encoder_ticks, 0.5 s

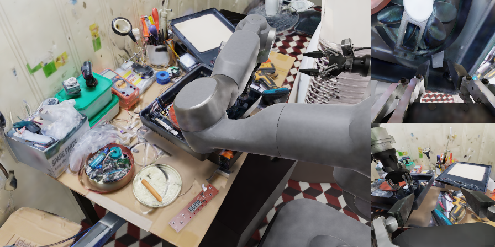R joints -141 60 55 126 33 26 -7, 272 -329 222, 96 20 -22, 21 -98 4, 88. L joints -6 -89 59 -82 -155 -5 -78, 396 -179 102, 4 -18 -98, 27 -95 18, 35. Camera 133 566 833, 37 -55 -74, -83 -56 0
447,2729,2671,3487,2427,2347,1969,88,1976,1035,2717,1118,285,1997,1165,35

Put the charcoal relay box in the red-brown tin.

447,2729,2671,3487,2427,2347,1969,88,2004,1026,2717,1142,313,2008,1173,0
